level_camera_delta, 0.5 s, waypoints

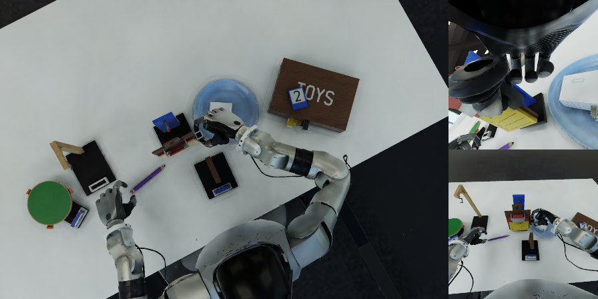R -60 1218 116, -77 50 -39, 45 0 -89, 17, tips -4 -74 135, -5 -106 132, 5 -76 88, 19 -80 86, 30 -85 75. L -247 1288 -24, 39 85 35, -61 -4 79, 25, tips -2 76 135, -4 115 134, 7 79 84, 22 81 85, 36 82 77. Camera 1339, 0 100 7, 100 0 0

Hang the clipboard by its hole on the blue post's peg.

R501496507501503502483t500500500i500500500m500500500l500500500 L497514497495497499498l500500500
